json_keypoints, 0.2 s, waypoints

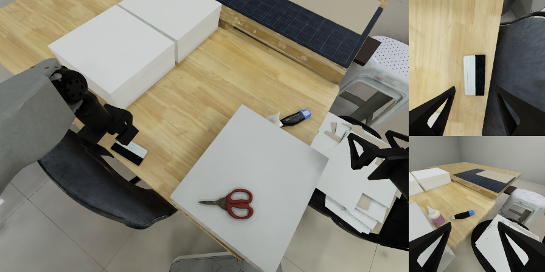R 444 -253 175, 93 0 -36, 1 -100 0, 89. L 519 337 37, -18 -25 -95, -83 56 1, 79. Camera 277 169 578, 42 -10 -90, -8 -99 8
{"right": {"points": [331.8, -253.8, 217.7, 443.5, -198.7, 174.6, 444.2, -307.9, 174.9]}, "left": {"points": [540.7, 366.5, 151.0, 478.0, 364.4, 37.3, 560.4, 309.1, 36.2]}}

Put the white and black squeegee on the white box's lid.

{"right": {"points": [331.8, -254.1, 217.7, 443.5, -199.0, 174.7, 444.2, -308.2, 175.0]}, "left": {"points": [536.8, 359.5, 144.3, 474.0, 357.5, 30.5, 557.2, 301.6, 29.7]}}
